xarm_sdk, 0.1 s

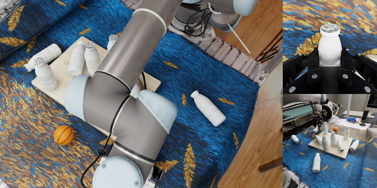R 610 229 22, -35 -8 -93, 24 -97 0, 44. Camera 783 312 765, -42 -27 -87, -62 79 6
arm.set_servo_cartesian([610.2, 228.9, 22.2, -179.9, 20.9, 13.7])
arm.set_gripper_position(423)

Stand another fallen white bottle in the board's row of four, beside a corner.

arm.set_servo_cartesian([607.8, 227.0, 44.4, -180.2, 20.6, 13.3])
arm.set_gripper_position(35)
